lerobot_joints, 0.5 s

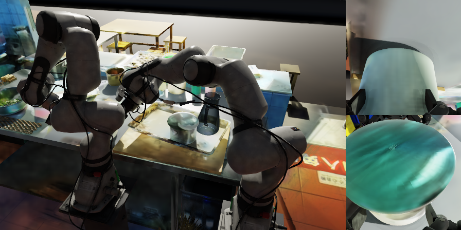R joints 40 52 23 -85 45 151 -98, 352 427 91, -26 66 -71, 92 38 1, 89. L joints 23 24 40 -131 -49 100 -16, 294 558 94, 28 -70 -66, 92 38 -1, 89. Camera -651 -212 865, 80 25 -54, 29 -96 0
{"right_j1.pos": 40.3, "right_j2.pos": 51.6, "right_j3.pos": 23.2, "right_j4.pos": -84.8, "right_j5.pos": 44.6, "right_j6.pos": 150.8, "right_j7.pos": -98.5, "right_grip.pos": 100, "left_j1.pos": 22.6, "left_j2.pos": 24.3, "left_j3.pos": 40.1, "left_j4.pos": -131.2, "left_j5.pos": -49.4, "left_j6.pos": 100.3, "left_j7.pos": -15.9, "left_grip.pos": 100}

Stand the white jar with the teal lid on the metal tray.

{"right_j1.pos": 41.8, "right_j2.pos": 45.8, "right_j3.pos": 24.2, "right_j4.pos": -83.2, "right_j5.pos": 43.1, "right_j6.pos": 146.4, "right_j7.pos": -91.4, "right_grip.pos": 100, "left_j1.pos": 19.6, "left_j2.pos": 10.5, "left_j3.pos": 41.3, "left_j4.pos": -135.0, "left_j5.pos": -44.0, "left_j6.pos": 95.6, "left_j7.pos": -24.9, "left_grip.pos": 100}
